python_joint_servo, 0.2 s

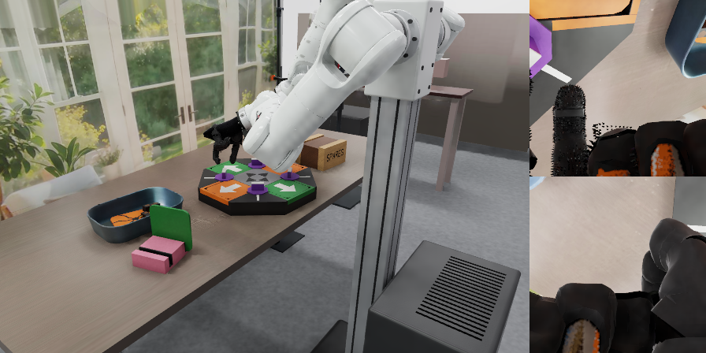R joints 28 -88 -90 -96 52 5 -27, 518 -181 142, -17 14 -98, -99 -5 16, 0, tips 8 -150 185, 8 -140 173, 0 -131 118, 8 -123 102, 20 -127 101. L joints 52 -81 -30 -81 110 47 -84, 506 64 111, -3 -2 -100, 80 60 -4, 27, tips -30 142 190, -14 167 184, -19 132 96, -3 134 89, 8 132 78. Camera -325 938 550, 56 -73 -38, -79 -61 0
right.servo_j([0.494, -1.542, -1.571, -1.667, 0.911, 0.087, -0.477])
right.gripper.move(0.000)
right.move_thumb(0.008, -0.150, 0.185)
right.move_index(0.008, -0.140, 0.173)
right.move_middle(0.000, -0.131, 0.118)
right.move_ring(0.008, -0.123, 0.102)
right.move_little(0.020, -0.127, 0.101)
left.servo_j([0.905, -1.409, -0.523, -1.421, 1.912, 0.814, -1.472])
left.gripper.move(0.027)
left.move_thumb(-0.030, 0.142, 0.190)
left.move_index(-0.014, 0.167, 0.184)
left.move_middle(-0.019, 0.132, 0.096)
left.move_ring(-0.003, 0.134, 0.089)
left.move_little(0.008, 0.132, 0.078)

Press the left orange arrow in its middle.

right.servo_j([0.449, -1.550, -1.539, -1.621, 0.871, 0.084, -0.485])
left.servo_j([1.032, -1.391, -0.622, -1.530, 1.976, 0.725, -1.413])
left.gripper.move(0.030)
left.move_thumb(-0.029, 0.143, 0.189)
left.move_index(-0.014, 0.167, 0.183)
